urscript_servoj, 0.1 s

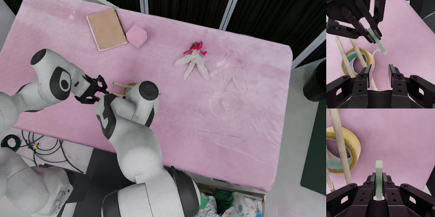R joints 6 0 26 -148 39 151 38, 380 23 129, -4 34 -94, -100 -9 0, 9. L joints -27 -15 21 -154 -39 138 97, 392 121 181, 0 -51 -86, -88 41 -25, 28. Camera 103 -225 1355, 26 8 -96, 29 -96 0
servoj([0.1065, -0.0037, 0.4500, -2.5821, 0.6849, 2.6360, 0.6586]) # right
rq_move(228) # right
servoj([-0.4764, -0.2569, 0.3595, -2.6957, -0.6829, 2.4036, 1.6956]) # left
rq_move(172) # left

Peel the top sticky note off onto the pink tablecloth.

servoj([0.1098, -0.0192, 0.4520, -2.6007, 0.7056, 2.6412, 0.6513]) # right
rq_move(255) # right
servoj([-0.4903, -0.2392, 0.3748, -2.6893, -0.7260, 2.4026, 1.7451]) # left
